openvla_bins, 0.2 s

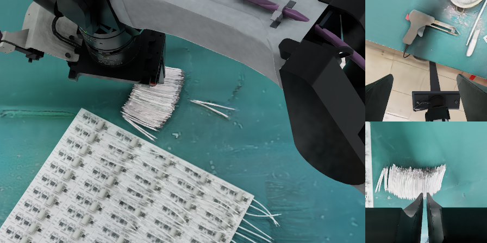R -36 -54 877, 2 25 97, 17 -96 24, 4. L -408 88 496, -20 -4 98, 93 -31 18, 87. Camera 809, 2 -42 -91

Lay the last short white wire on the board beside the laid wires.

128 128 128 128 128 128 12 128 128 128 128 128 128 255
